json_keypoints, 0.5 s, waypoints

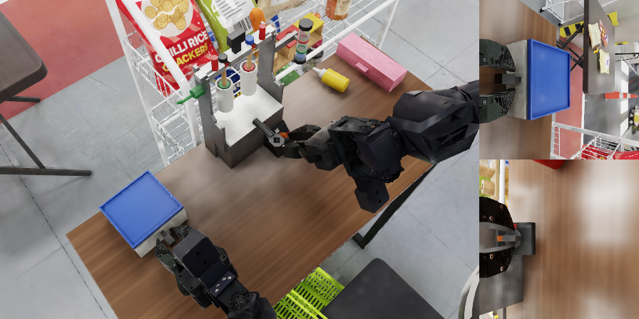R 458 -52 58, 70 1 -71, -2 100 -1, 22. L 454 258 47, 87 5 -50, 5 -100 0, 26. Camera 178 310 774, 38 -31 -87, -65 -76 -1
{"right": {"points": [373.5, -52.9, 143.8, 458.1, -73.3, 58.5, 457.4, -31.0, 58.2]}, "left": {"points": [349.7, 252.1, 106.6, 454.9, 234.7, 46.9, 452.3, 281.1, 47.0]}}

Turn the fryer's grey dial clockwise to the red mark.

{"right": {"points": [374.0, -52.1, 144.4, 458.4, -61.8, 59.0, 458.2, -41.8, 58.9]}, "left": {"points": [317.3, 250.9, 128.3, 422.5, 233.4, 68.5, 419.9, 280.1, 68.5]}}
